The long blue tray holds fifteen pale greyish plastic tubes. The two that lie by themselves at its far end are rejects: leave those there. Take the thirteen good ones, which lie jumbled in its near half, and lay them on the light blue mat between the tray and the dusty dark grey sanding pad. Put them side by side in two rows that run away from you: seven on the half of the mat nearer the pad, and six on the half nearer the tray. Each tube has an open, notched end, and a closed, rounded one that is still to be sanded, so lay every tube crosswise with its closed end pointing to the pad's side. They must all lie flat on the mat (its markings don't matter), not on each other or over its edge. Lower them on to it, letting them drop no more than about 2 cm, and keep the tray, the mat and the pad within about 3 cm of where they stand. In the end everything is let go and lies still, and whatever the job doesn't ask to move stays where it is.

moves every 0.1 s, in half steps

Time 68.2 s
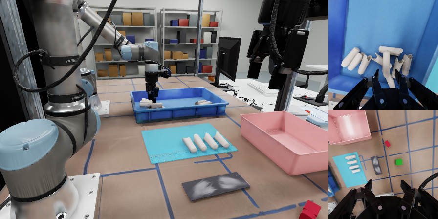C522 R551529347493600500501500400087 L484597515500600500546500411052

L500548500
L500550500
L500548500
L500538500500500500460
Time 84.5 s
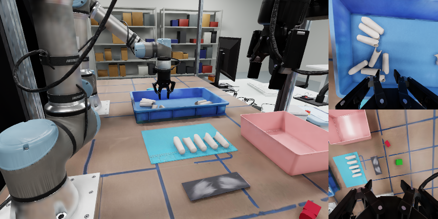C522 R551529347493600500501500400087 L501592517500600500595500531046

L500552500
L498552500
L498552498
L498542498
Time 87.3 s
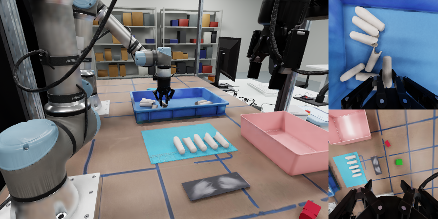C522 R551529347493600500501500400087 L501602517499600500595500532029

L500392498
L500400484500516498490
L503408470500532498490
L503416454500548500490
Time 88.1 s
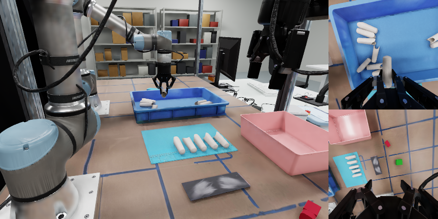C522 R551529347493600500501500400087 L501582511500600500600500507029

L502486490500510500490
L502492494
L502496496
hold
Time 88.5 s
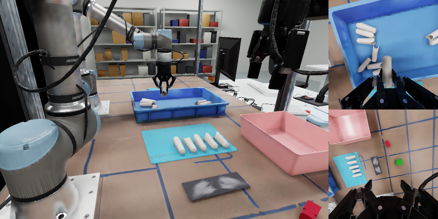C522 R551529347493600500501500400087 L501581510500600500600500505029

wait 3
L504498494500508500490
L506500486500516500490
L510502478500526500490
L515506468500536500490
L521506458500548500490
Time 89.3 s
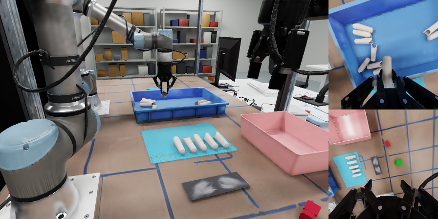C522 R551529347493600500501500400087 L503581507500600500600500495029

L525508448500558500490
L527510438500568500490
L529512429500576500490
L531514419500584500490
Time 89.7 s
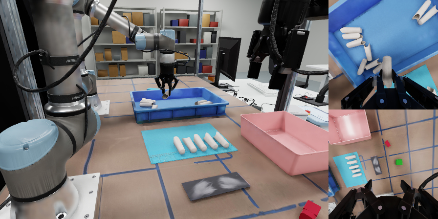C522 R551529347493600500501500400087 L506582500500600500595500468029

L532514411500592500490
L532516403500600500490
L530518395500606500490
L528520386500610500490
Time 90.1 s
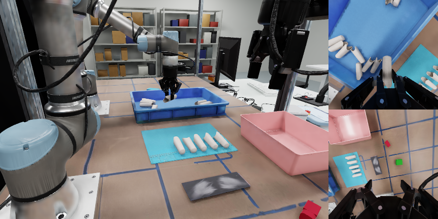C522 R551529347493600500501500400087 L509584489500600500575500433029

L526522380500614500490
L522524372500618500490
L520526368500620500490
L514528364500622500490
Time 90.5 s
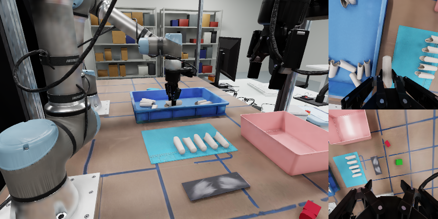C522 R551529347493600500501500400087 L512586474500600500535500406029

L511530360500622500490
L505532360500622500490
L501534358500620500490
L495534360500618500490
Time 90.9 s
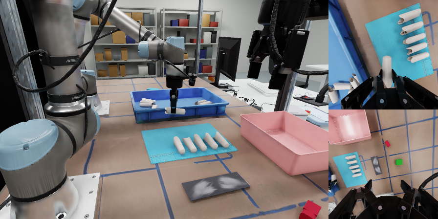C522 R551529347493600500501500400087 L513590457500600500485500401029

L490536362500616500490
L486536364500612500490
L482536368500608500490
L478534374498604500490
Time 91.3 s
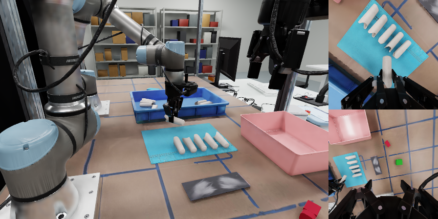C522 R551529347493600500501500400087 L512594441500600500441500419029

L476532382498598500490
L474532390498590500490
L474530400500582500490
L474528410500574498490
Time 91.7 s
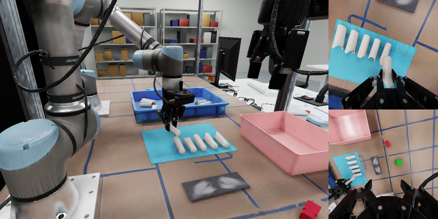C522 R551529347493600500501500400087 L509597428500600499415500447029

L475524422500564498490
L479522434500554500490
L483518448500542500490
L489514462500530500490
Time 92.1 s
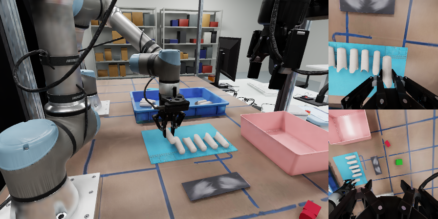C522 R551529347493600500501500400087 L506599419500600499405500469029

L492510476500520500490
L496506486500512500490
L498504494
L500504498
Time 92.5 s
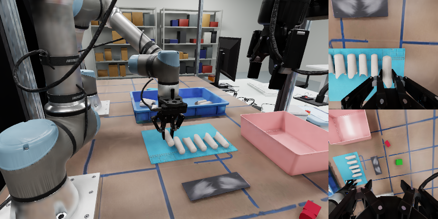C522 R551529347493600500501500400087 L505600417500600499403500475029

hold
hold
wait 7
L500512500
L500524500
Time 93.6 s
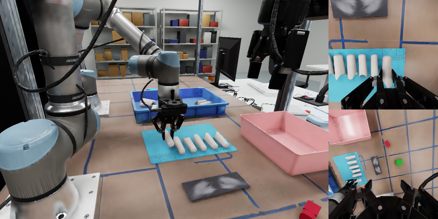C522 R551529347493600500501500400087 L506601417500600499403500476029

L500536500
L498544500
L498548500
L498550500500502500490
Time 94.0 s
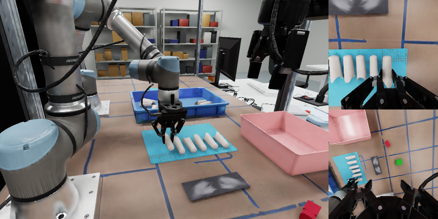C522 R551529347493600500501500400087 L506605417500600499403500476029

L498546500
L498534500500502500514
L498522500500502500506
L498512500500500500506
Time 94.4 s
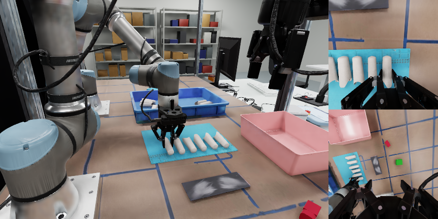C522 R551529347493600500501500400087 L506609417500600499403500476029

L498506502500500500506
hold
hold
hold
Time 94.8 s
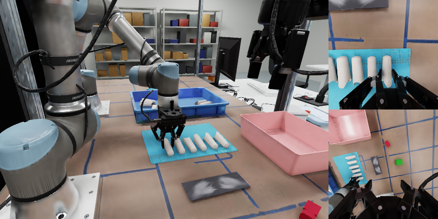C522 R551529347493600500501500400087 L505610417500600499403500477035

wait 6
L500460498
L500422498
L496390524500516500500
L493366548498532500500
L487360576500532500517
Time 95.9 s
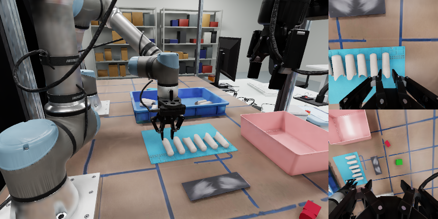C522 R551529347493600500501500400087 L505599419500600499402500481035

L482358596500528500517
L483394580500518500517
L487426558500510500517
L491458534500506500506
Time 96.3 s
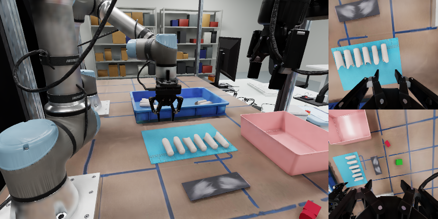C522 R551529347493600500501500400087 L503586429500600499400500491052

L496478518
L498490508
L498496504
L500498502
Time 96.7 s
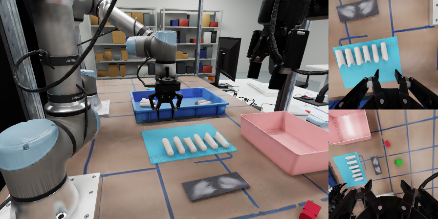C522 R551529347493600500501500400087 L503584430500600499400500492052

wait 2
L502498512
L509498542
L516498590500504500500
L521498646500508500500
L522498698500512500500
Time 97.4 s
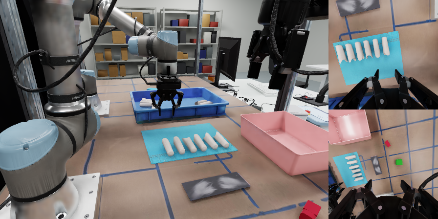C522 R551529347493600500501500400087 L504584437500600499400500492052

L514500744500516498500
L497504776502518498500
L492506720500514498500
L472510728502516500500
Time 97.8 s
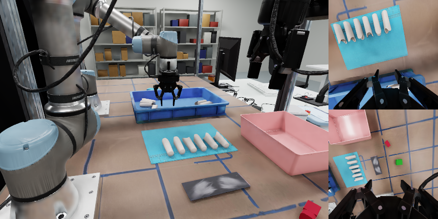C522 R551529347493600500501500400087 L506584469500600499400500499052

L454514731502516500500
L434520741502518500500
L416524741502518500500
L406526720502518500500
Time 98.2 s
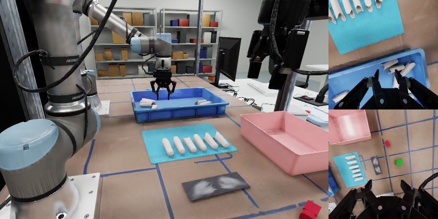C522 R551529347493600500501500400087 L499586497500600500400500506052

L405528690500516500500
L413524650500514500500
L432520607500510500500
L453514567500506500500
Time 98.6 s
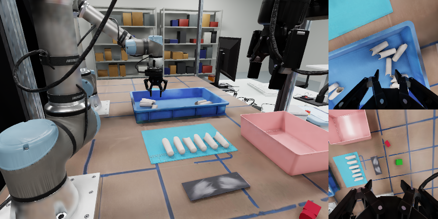C522 R551529347493600500501500400087 L489589517500600500401500512052

L473508538
L486504518
L494502508
L498500504
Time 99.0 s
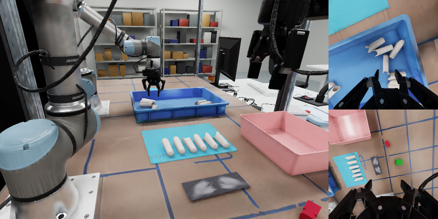C522 R551529347493600500501500400087 L486590520500600500401500513052

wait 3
L500512500
L500524500
L500536500
L498544500
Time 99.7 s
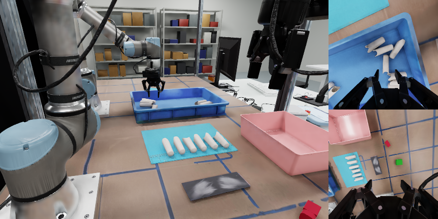C522 R551529347493600500501500400087 L486592520500600500401500513052

L498548500
L498550500
L500552500
L500552500
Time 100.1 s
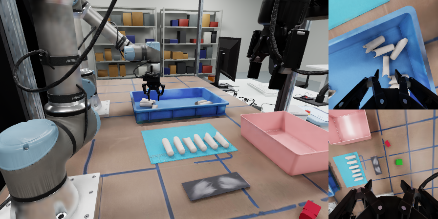C522 R551529347493600500501500400087 L486598520500600500401500513052

L500544500
L500544500
L500544500
L500546500
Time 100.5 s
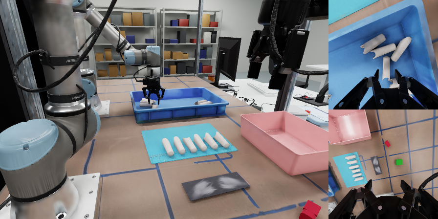C522 R551529347493600500501500400087 L486603520500600500401500513052

L498548500
L498550500
L498550500
L498540500500500500460
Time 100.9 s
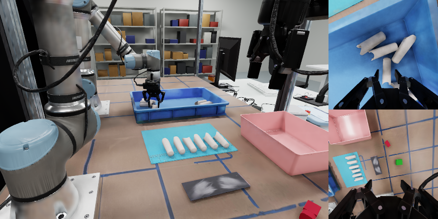C522 R551529347493600500501500400087 L486608520500600500401500513052

L500528500500500500460
L500516500500500500460
L500508500
L500504500500500500461
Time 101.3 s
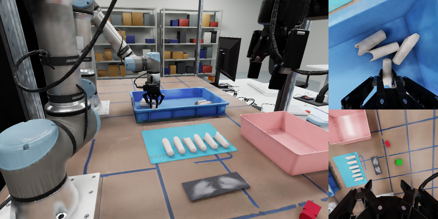C522 R551529347493600500501500400087 L486611521500600500401500513029

L498504500500500500472
L498504500500500500472
L498504500500500502472
L498502500
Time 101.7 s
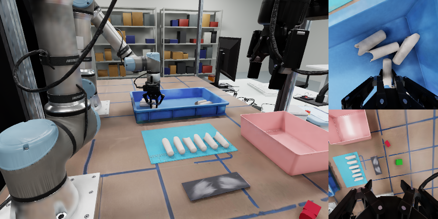C522 R551529347493600500501500400087 L486611521501600500401501513028

L498502500
hold
hold
L498468498
L498432498
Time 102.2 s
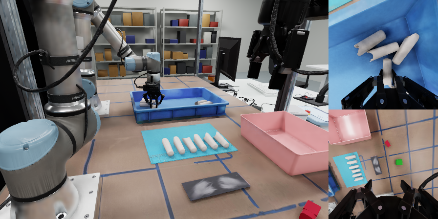C522 R551529347493600500501500400087 L486610521500600500401500513028

L500408498
L502394500
L502392500
L500392500
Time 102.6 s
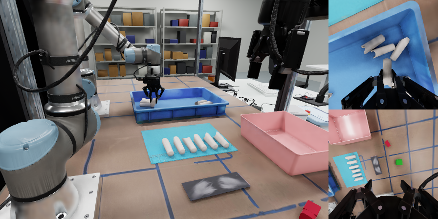C522 R551529347493600500501500400087 L486599521500600500401500513028

L502400484500488498490
L503408470500474498490
L505416456500462500490
L505422446500454500490
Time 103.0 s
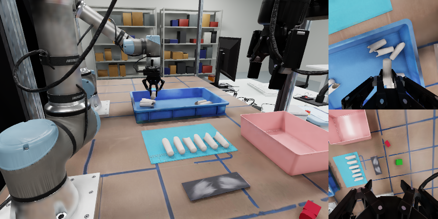C522 R551529347493600500501500400087 L486587518500600500400500505028

L505442456500462500490
L503460468500474500490
L502476480500484500490
L500486490500492500490
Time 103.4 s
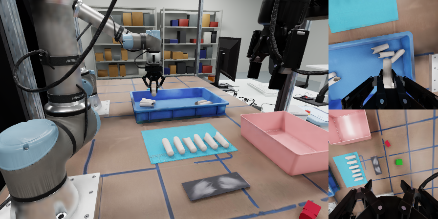C522 R551529347493600500501500400087 L487582514500600500400500492028

L500492494
L500496496
hold
hold
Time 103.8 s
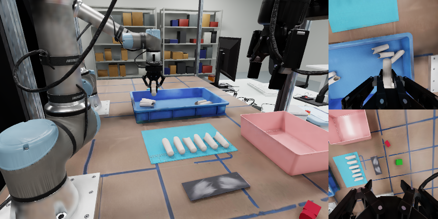C522 R551529347493600500501500400087 L487581513500600500400500490028

hold
L506498492
L520498472
L539500439500496500490
L560506397500494500490
L577510349502490500490
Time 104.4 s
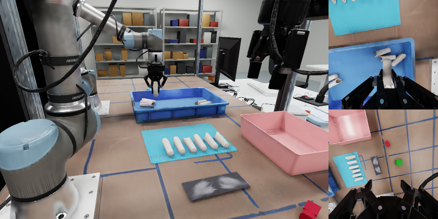C522 R551529347493600500501500400087 L491581507500600500401500489028

L586518301502488500490
L584530253502488502490
L564526297502490502490
L550538267502490502490
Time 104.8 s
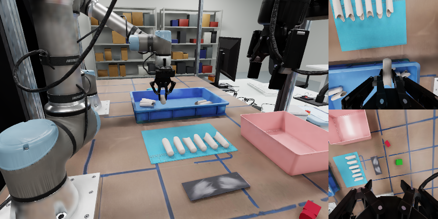C522 R551529347493600500501500400087 L500583485500600500401500485028

L533548241502488500490
L520542290502490500490
L502552260502490500490
L483560246502490500490
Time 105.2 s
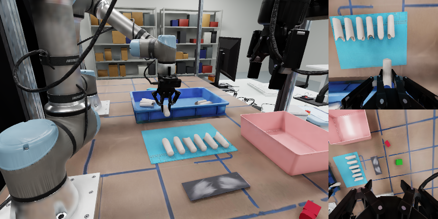C522 R551529347493600500501500400087 L503588454499600501402499480028

L480550296502492500490
L464556285502490500490
L452558295502492500490
L445556307500492500490
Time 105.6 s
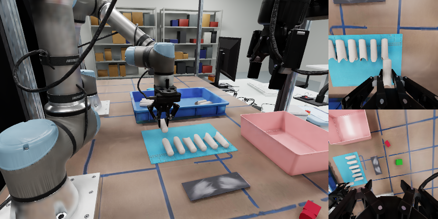C522 R551529347493600500501500400087 L500595428499600502403500476028

L451548343500494500490
L464534393
L477522436
L489512466
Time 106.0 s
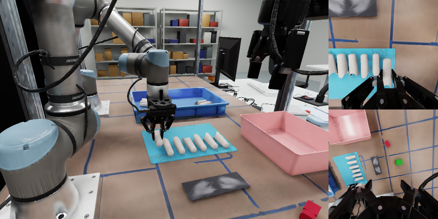C522 R551529347493600500501500400087 L495599414499600502403500475028

L494508484
L498504494
hold
hold
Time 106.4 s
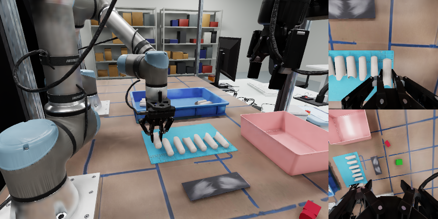C522 R551529347493600500501500400087 L494600411499600502403500474028

L502500504
L502500504
L502500504
L502500504
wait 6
L500510498
L500522498
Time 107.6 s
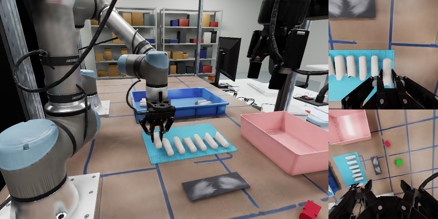C522 R551529347493600500501500400087 L495600412499600502403499474028

L500534498
L500546500
L498552500
L498554500
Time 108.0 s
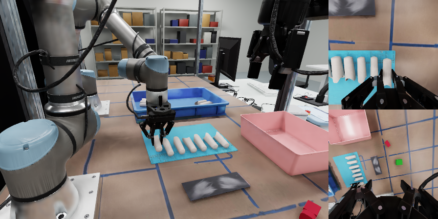C522 R551529347493600500501500400087 L495604412499600502403500474028

L498550500
L498538500500502500514
L498526500500502500506
L498516500500502500506
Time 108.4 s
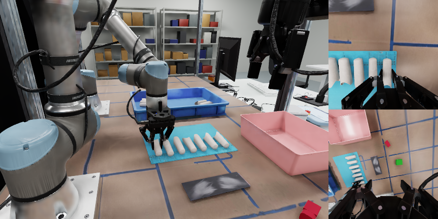C522 R551529347493600500501500400087 L495608412500600501403500475028

L498510500500500500506
L498508500
L500506500
L500504500
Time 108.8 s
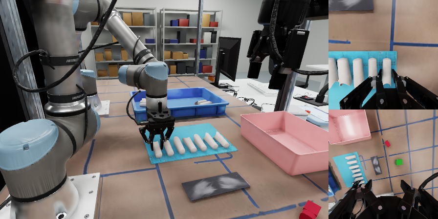C522 R551529347493600500501500400087 L495610412500600501403500475034

hold
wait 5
L500462498
L500424498
L494390524
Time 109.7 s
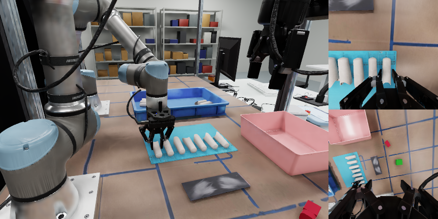C522 R551529347493600500501500400087 L494607412499600502403500474034

L489364548
L483356576
L478356598
L479392582
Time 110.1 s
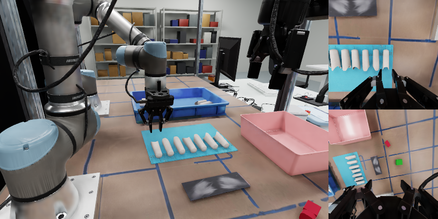C522 R551529347493600500501500400087 L493591419499600502403500474034

L485426560
L489458536
L494478518
L496488510
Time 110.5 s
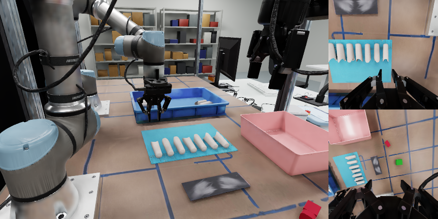C522 R551529347493600500501500400087 L492584425499600502403500474034

L498494504
L500496504
L500496502
hold
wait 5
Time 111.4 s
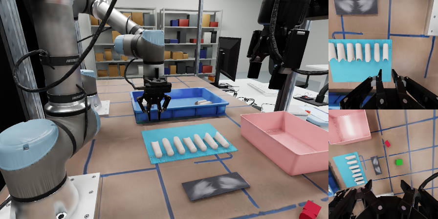C522 R551529347493600500501500400087 L491583425499600501403500475034

hold
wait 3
L504502512
L513498542500490500500
L526494588500478500500
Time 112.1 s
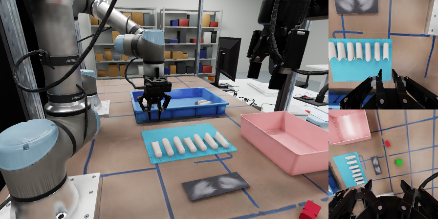C522 R551529347493600500501500400087 L492583427499600502404500474034

L537490645500464500500
L544486703500448500500
L539486753500434500500
L528490709500446500500
